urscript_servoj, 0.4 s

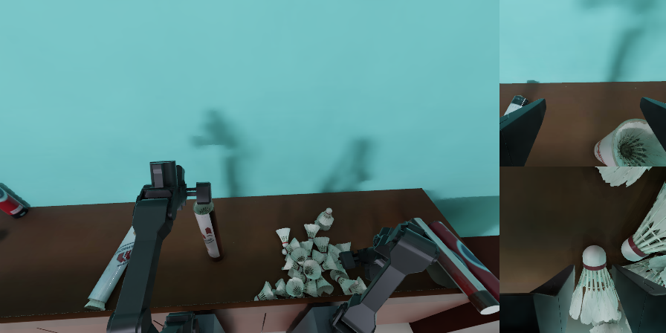R joints -43 119 44 -7 -16 131, 254 -404 51, 29 10 -95, -13 99 7, 35. L joints 1 69 74 -44 -1 1, 351 237 443, 77 3 -64, 1 -100 -2, 86. Camera -89 48 983, 70 -3 -71, -5 -100 -1
servoj([-0.7558, 2.0749, 0.7679, -0.1170, -0.2764, 2.2855]) # right
rq_move(153) # right
servoj([0.0093, 1.2091, 1.2880, -0.7686, -0.0128, 0.0167]) # left
rq_move(0) # left

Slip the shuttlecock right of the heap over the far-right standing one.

servoj([-0.7240, 2.1097, 0.7338, -0.0102, -0.2456, 2.2917]) # right
